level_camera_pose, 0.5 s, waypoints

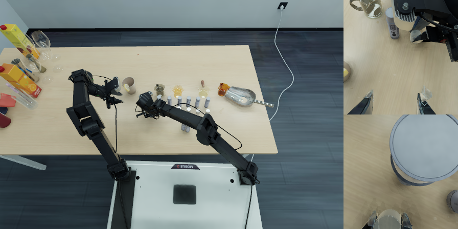R -139 937 524, -22 84 49, 91 0 41, 24. L -280 810 527, 66 74 16, 23 1 -97, 43. Camera 957, -1 88 47, 100 1 0
R465734381478584549591500541024 L430703382566574516523501403043

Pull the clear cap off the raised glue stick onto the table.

R465734382479584550592499540037 L430703381565574514523499403044
